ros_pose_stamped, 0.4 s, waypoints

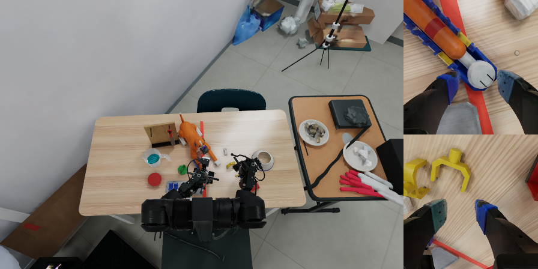R 262 -196 61, 16 9 -98, -83 -52 -18, 29. L 274 -13 34, 43 -16 -89, -26 -96 4, 39. Camera -122 -6 1276, 46 1 -89, -2 -100 -1
right_pose: {position: {x: 0.2622, y: -0.1958, z: 0.0607}, orientation: {x: -0.872, y: 0.481, z: -0.047, w: 0.077}}
right_gripper: {position: 0.0290}
left_pose: {position: {x: 0.2743, y: -0.0130, z: 0.0344}, orientation: {x: 0.964, y: -0.123, z: 0.231, w: 0.052}}
left_gripper: {position: 0.0391}

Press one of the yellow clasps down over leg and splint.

right_pose: {position: {x: 0.2619, y: -0.1970, z: 0.0543}, orientation: {x: -0.873, y: 0.480, z: -0.046, w: 0.077}}
right_gripper: {position: 0.0282}
left_pose: {position: {x: 0.2724, y: -0.0134, z: 0.0396}, orientation: {x: 0.965, y: -0.125, z: 0.225, w: 0.055}}
left_gripper: {position: 0.0394}
